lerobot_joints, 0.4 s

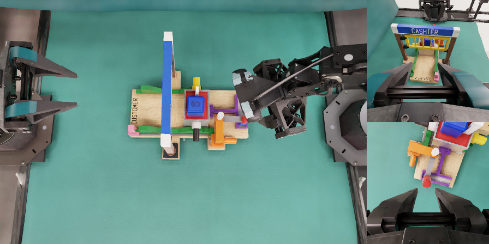R joints -7 -14 36 7 55 -24, 14 -155 137, -6 23 -97, 97 24 0, 30. L joints 8 -65 65 -9 21 10, 25 217 248, 8 -93 -36, -100 -8 0, 49. Camera -130 10 673, 22 0 -98, 0 -100 0
{"right_j1.pos": -7.4, "right_j2.pos": -13.8, "right_j3.pos": 35.9, "right_j4.pos": 6.9, "right_j5.pos": 55.0, "right_j6.pos": -24.4, "right_grip.pos": 48, "left_j1.pos": 7.7, "left_j2.pos": -64.6, "left_j3.pos": 64.6, "left_j4.pos": -8.9, "left_j5.pos": 21.3, "left_j6.pos": 9.6, "left_grip.pos": 77}

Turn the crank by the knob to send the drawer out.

{"right_j1.pos": -6.6, "right_j2.pos": -10.7, "right_j3.pos": 37.2, "right_j4.pos": 7.1, "right_j5.pos": 50.0, "right_j6.pos": -23.8, "right_grip.pos": 48, "left_j1.pos": 7.7, "left_j2.pos": -64.6, "left_j3.pos": 64.6, "left_j4.pos": -8.9, "left_j5.pos": 21.3, "left_j6.pos": 9.6, "left_grip.pos": 78}
